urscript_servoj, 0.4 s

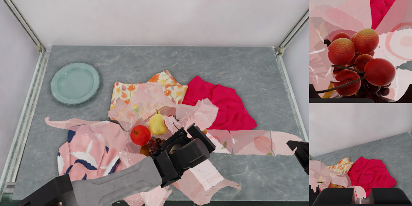R joints -46 45 59 -56 -56 -11, 208 -323 283, 88 28 -37, 12 -91 -41, 2. L joints -63 107 72 -19 -23 -5, 247 -51 75, 59 -30 -75, -69 -67 -27, 54. Camera 74 25 801, 43 0 -90, 1 -100 0
servoj([-0.7950, 0.7898, 1.0250, -0.9753, -0.9785, -0.1900]) # right
rq_move(250) # right
servoj([-1.1080, 1.8645, 1.2491, -0.3371, -0.4029, -0.0891]) # left
rq_move(69) # left

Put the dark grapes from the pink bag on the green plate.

servoj([-0.7950, 0.7898, 1.0250, -0.9729, -0.9774, -0.1900]) # right
rq_move(255) # right
servoj([-1.1026, 1.7198, 1.2896, -0.5022, -0.3484, 0.1204]) # left
rq_move(209) # left
